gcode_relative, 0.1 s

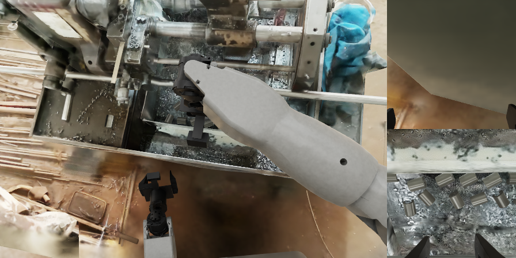R 704 21 198, -1 0 -100, 29 96 0, 36. L 603 295 -204, 78 11 -61, 1 -99 -16, 89. Base. Camera 497 -52 882, 23 17 -96, -12 -97 -20

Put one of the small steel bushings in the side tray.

T1 G91 G1 X-0.7 Y-0.8 Z-0.4 A0.0 B0.0 C0.0 S44.9
T2 G91 G1 X0.0 Y0.0 Z0.0 A0.0 B0.0 C0.0 S89.1
